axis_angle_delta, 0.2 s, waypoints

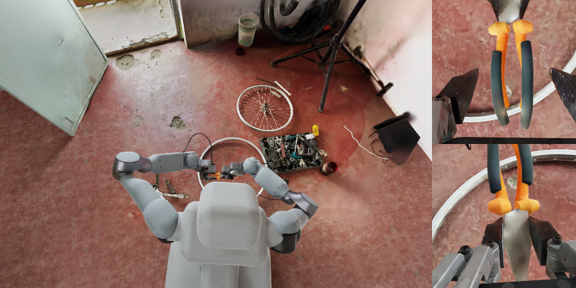R 358 12 143, -3 57 -82, 100 2 -2, 25. L 355 82 175, 0 -38 -93, -100 0 0, 71. Camera -21 31 1557, 40 2 -92, 6 -100 0

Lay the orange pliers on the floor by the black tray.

right position: 0.0 0.0 0.0; rotation: 0.80 -0.52 -0.29 0.1; gripper: 0.0
left position: 0.0 0.2 0.5; rotation: 0.64 -0.62 0.44 0.2; gripper: 7.1
